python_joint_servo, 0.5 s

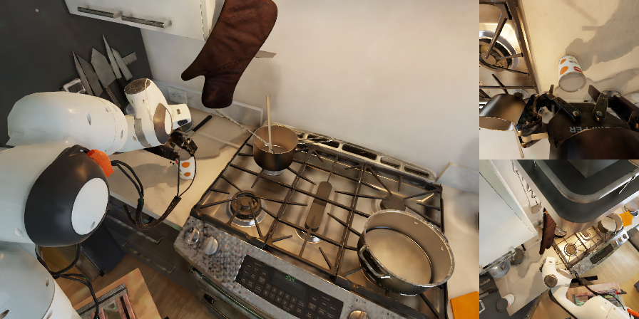R joints 19 6 29 -122 -19 145 33, 445 460 135, 29 16 -94, -46 89 1, 85. Camera 214 -251 788, 40 59 -70, 82 -57 -1
arm.servo_j([0.334, 0.106, 0.498, -2.124, -0.328, 2.538, 0.571])
arm.gripper.move(0.085)

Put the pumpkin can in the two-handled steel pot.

arm.servo_j([0.335, 0.114, 0.499, -2.111, -0.335, 2.535, 0.577])
